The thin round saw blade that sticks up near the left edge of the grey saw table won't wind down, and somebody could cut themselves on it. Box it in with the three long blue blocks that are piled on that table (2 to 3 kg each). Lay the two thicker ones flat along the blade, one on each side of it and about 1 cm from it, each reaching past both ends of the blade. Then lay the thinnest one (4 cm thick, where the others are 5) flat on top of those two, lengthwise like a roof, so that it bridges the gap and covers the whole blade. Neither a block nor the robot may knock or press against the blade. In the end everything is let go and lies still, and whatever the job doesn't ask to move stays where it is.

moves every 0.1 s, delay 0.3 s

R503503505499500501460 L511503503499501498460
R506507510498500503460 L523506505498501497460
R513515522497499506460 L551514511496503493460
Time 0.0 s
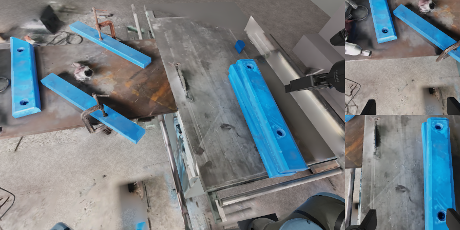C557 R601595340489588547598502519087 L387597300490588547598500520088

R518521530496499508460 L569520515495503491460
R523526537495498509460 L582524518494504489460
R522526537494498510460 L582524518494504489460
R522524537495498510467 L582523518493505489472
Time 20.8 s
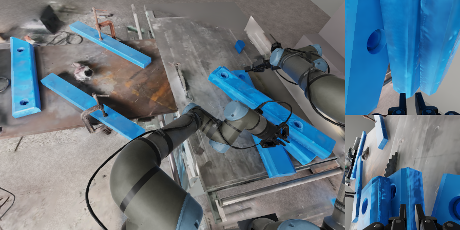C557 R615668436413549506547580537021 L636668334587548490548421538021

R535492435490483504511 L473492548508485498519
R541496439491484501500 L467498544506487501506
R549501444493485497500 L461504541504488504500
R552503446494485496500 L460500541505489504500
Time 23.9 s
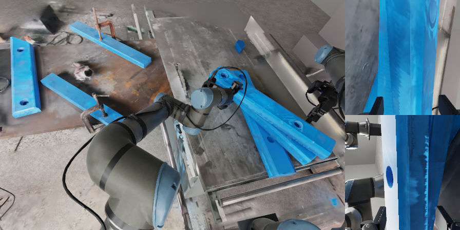C557 R671668356439544434530590532066 L596668394571548552533412536071

R493500494 L507501505
R498501499 L502501502
hold
hold
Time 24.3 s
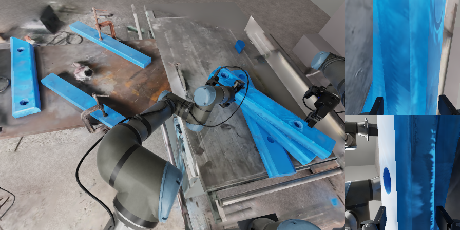C557 R667670351438544435530590532066 L600671399572548551533412535071

hold
hold
R500500501500500500460 L500500500500500500460
R500500500500500500460 L500500500500500500460
R500500500500500500460 L500499500500500500460
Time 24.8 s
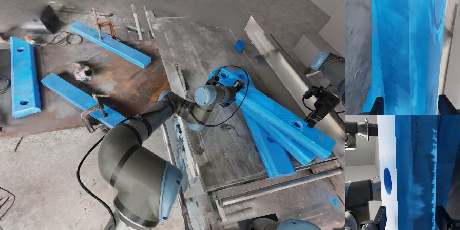C557 R666670351438544435530590532066 L600671399572548551533412535071

R499499499500500500460 L501498499500500500460
R500499500500500500460 L501498499500500500460
R500499500500500500460 L501498499500500500460
R500496500 L501496499
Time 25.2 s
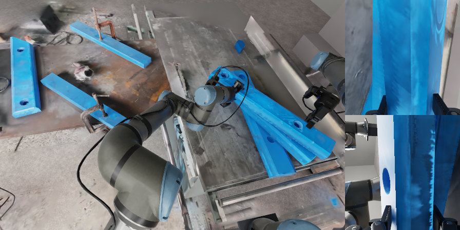C557 R666670351438544435530590532052 L600671399572548551533413535057

R500494500 L501493499
R500488500 L501487499
R500482500 L501481499
R500475500 L501473500
R500472500 L501469500
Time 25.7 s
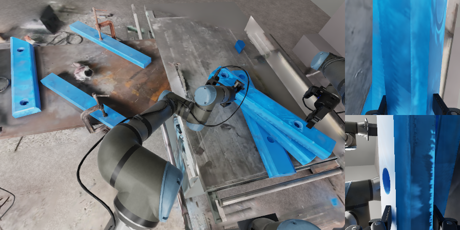C557 R666670351438544434530590532052 L600671399571548551533413536057

R500478500 L501474500
R500485500 L501480499
R500493501 L501488499
R500495501 L501490499
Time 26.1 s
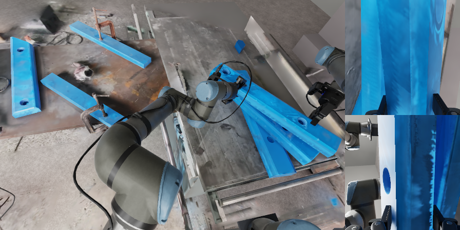C557 R666662351438544434530590532052 L600664399571549551534413536057

R500497501 L501493500
R500498500 L501493499
R500498500 L501494500
L501494500
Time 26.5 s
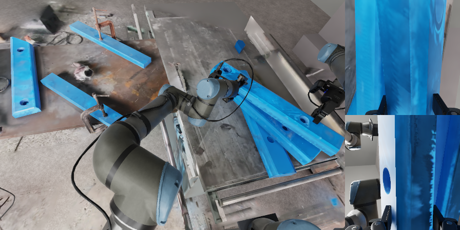C557 R666660351438544434530590532052 L600662399571548551534413536057

L501495500
L501496500
L500496499
L500496499
R500499495500501500490 L501496495
R500499490 L503497492500501500490
R501499476500503500490 L506498481500502500490
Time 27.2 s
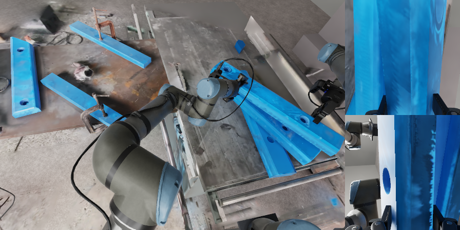C557 R666660351438544435530590532052 L600661399571548551534413536057

R502500466500503500490 L508498473500503500490
R503500451500505500490 L511498459500505499490
R503500445500505500490 L512498454500505499490
R503500439500506500490 L513498449500506499490
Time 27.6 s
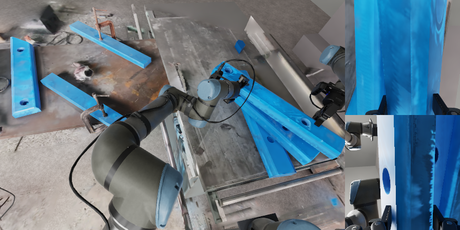C557 R666660348438544435530590532052 L601661397572548550534413535057

R503500439500505500490 L513498450501506500490
R502500439501505500490 L513498450501506500490
R503500439501505500490 L514498450501505500490
R503500439500505500490 L514499449500505500490
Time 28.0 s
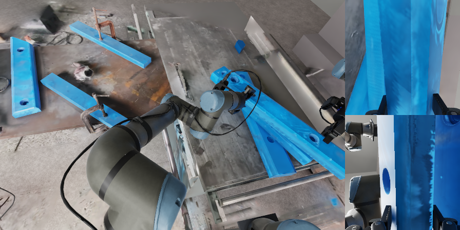C557 R668660326433544440532590529052 L605661379575548545536413533057

R503500440500505500490 L513500449499505500490
R503507443500504500490 L512506450500504500490
R504514446501503500490 L511513451500503500490
R504529462 L507529464
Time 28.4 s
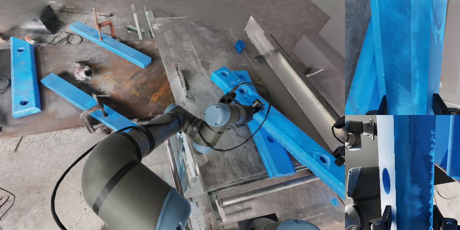C557 R668660304430544444534590527052 L610661361578548540538413530057

R503538476 L505538475
R501542492 L502543490
R500540496 L501542495
R499531500 L500533499
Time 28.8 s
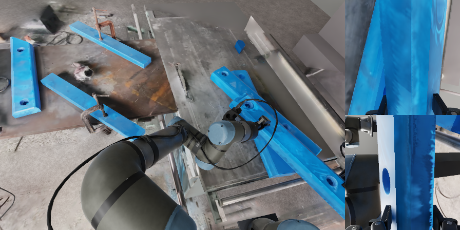C557 R670666287428544447535590527052 L613667346579548538539413529057

R500525500 L500527499
R500515500 L500517499
R500510500 L500512499
R499504500 L501506499
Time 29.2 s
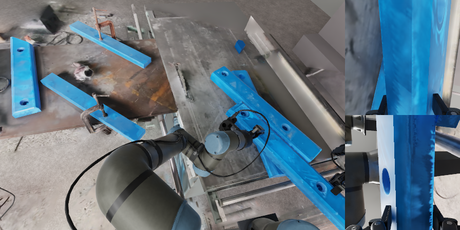C557 R670679285428544447535590527052 L613679345579548538539413529057

R499502500 L501505499
L500503499
L500503499
L500503499
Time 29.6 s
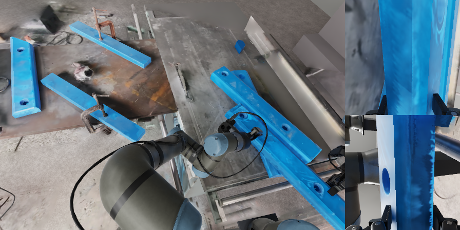C557 R670682285428544447535590527052 L613682345579548538539413529057

L500503499
L500503499
L500503499
R499502500 L500505499
R499503500 L500507499
R499503500 L500508499
R499503500 L500508499
R499502500 L500507499
L500506499
L500506498
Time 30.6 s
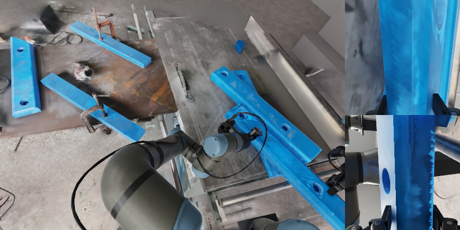C557 R670683285428545447536590527052 L614683345579548538539413529057

L500506498
L500506498
L500506498
L500506498
L500507498
R500502500499501501527 L500506498499501500525
R500502500499501501527 L499506498499501500525
R501502501500500501527 L498507497499501500525
R502501501500500500520 L496507498500499501518
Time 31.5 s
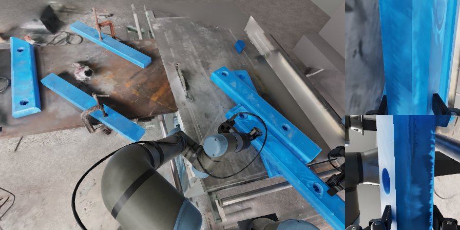C557 R670683285428544447535590527052 L614683345579547538539412529056

R506501504500500500507 L493506497500499501505
R508501506 L491505495
R518494513 L484495490
R526488518 L478487486
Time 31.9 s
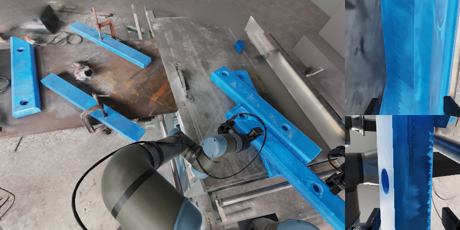C557 R670683286427544447535590526079 L613684344580547537539412529081

R535474530499498500500 L474473493499501500500
R536466536499496499500 L475464503499502499500
R528467551497490497500 L474465527498504499500
R518475561495486495500 L474474541498505498500
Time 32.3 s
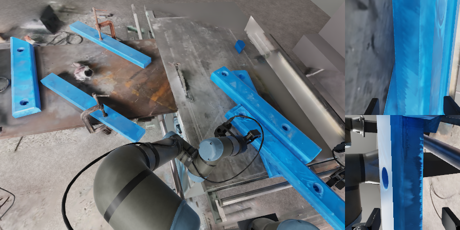C557 R677680291427544447535590526079 L608681340580548537539412529081

R505484569493484494500 L473480555497506498500
R500487568494486495500 L473480554497506497500
R484497566496492497500 L473483555497506498500
R473505565499497499500 L474486554497506498500
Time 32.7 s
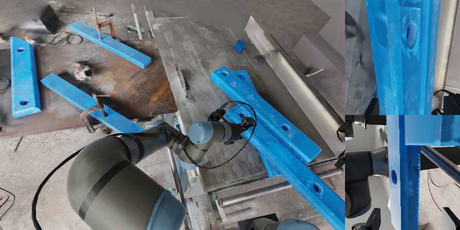C557 R687669310437545437536589527079 L599670349582547532539412528081

R464510564 L485497557498504499500
R465510564 L494506560
R462511562 L503516562
R459513559 L504517562
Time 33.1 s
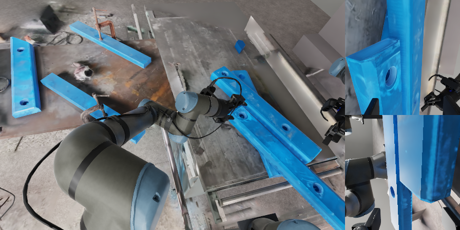C557 R681667334444544430537589527079 L591662368586545525538412528081

R453515555 L514529551
R450516552 L521538541
R462513537 L520537523
R476509523 L513526514
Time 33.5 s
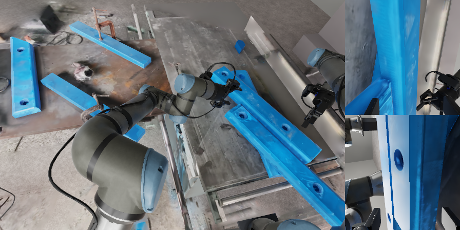C557 R667671356444545430537589527079 L592665390586545524538412528081

R492505508 L504514504
R497503503 L501509502
R501502499 L499507500
R501502499 L499505501
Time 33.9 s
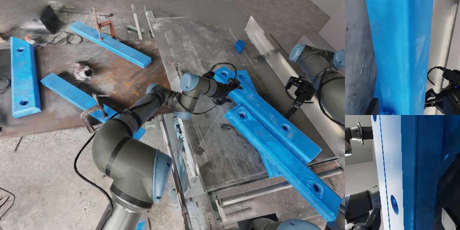C557 R654674369444545430537589527079 L598674399586544524538412528081

R501502499 L499505501
L498504500
L499503500
L499502500
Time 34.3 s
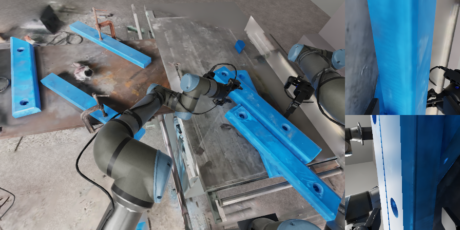C557 R654675369444544430537589527079 L599675399586545524538412528081

hold
hold
hold
R498505498 L502505502
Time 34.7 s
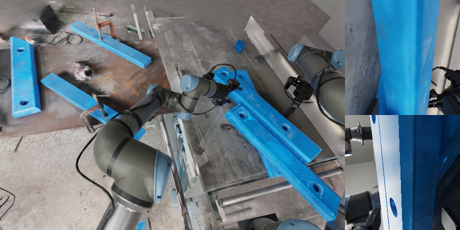C557 R654675369444544430537589527079 L598676399586545524538412529081

R496510496 L504510503500501499500
R490515493 L509516507
R486515491 L513518508
R484510489 L516513511
R485504489 L517507510
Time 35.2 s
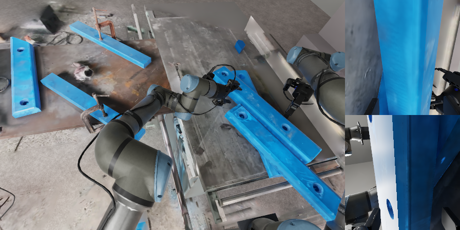C557 R653678368444544429536589527079 L599678400586545523538412528081

R488499493 L512502507
R492498496 L507502504
R497498500 L503501501
R499498500 L502500500
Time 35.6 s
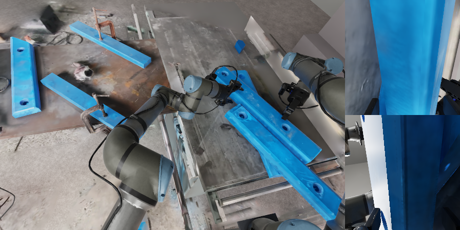C557 R648682364444544429536589527079 L604681404587544523537412528081

R499499501
R499499501
R499498501
R500498501
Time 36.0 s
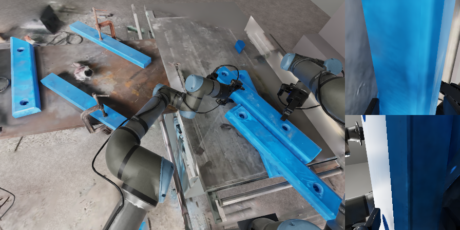C557 R647682363444544429536589527079 L605682404587544523538412528081

hold
hold
hold
hold
